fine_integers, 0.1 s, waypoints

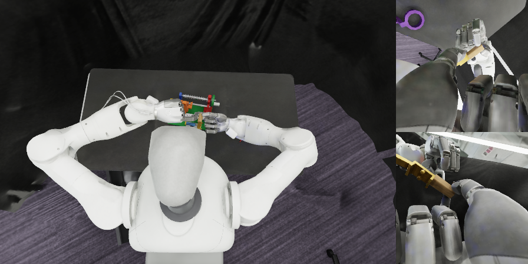R 370 -76 271, -12 63 77, -14 -77 62, 12, tips -35 -88 192, -34 -107 192, -17 -77 100, 3 -78 93, 23 -84 83. L 348 -25 302, 29 -57 -77, -3 -81 59, 29, tips -45 76 198, -43 113 197, -20 75 101, 1 77 96, 18 80 85. Camera -9 -42 1240, 30 -2 -95, -2 -100 1
37023,-7552,27097,-2471,10143,28617,1192,-3503,-8844,19226,-3387,-10724,19218,-1723,-7734,9982,272,-7841,9318,2263,-8373,8338,34799,-2463,30159,24803,850,3818,2903,-4505,7577,19766,-4270,11265,19748,-1966,7495,10055,76,7702,9564,1808,8030,8538

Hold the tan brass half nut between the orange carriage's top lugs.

37051,-7355,27288,-2162,9761,28710,0,-3504,-8842,19227,-3385,-10722,19218,-1723,-7734,9981,272,-7841,9318,2263,-8373,8338,34596,-2855,30369,24908,523,3988,3200,-4463,7668,19732,-4230,11149,19706,-1965,7493,10058,82,7694,9573,1801,8042,8529
